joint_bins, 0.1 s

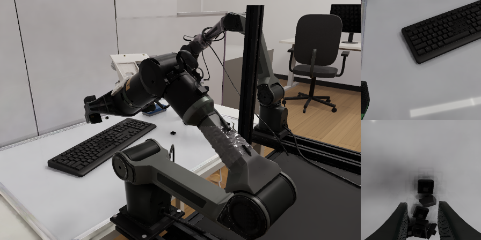R joints 0 113 -75 6 59 39, 354 -291 68, -9 9 -99, -67 -74 -1, 25. L joints -2 -3 -29 -4 67 8, 103 291 253, 83 -11 -55, -15 -99 -4, 100. Camera -427 667 480, 61 -70 -36, -75 -66 0

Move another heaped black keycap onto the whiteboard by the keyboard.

128 129 127 128 128 129 62 128 128 128 128 128 128 255
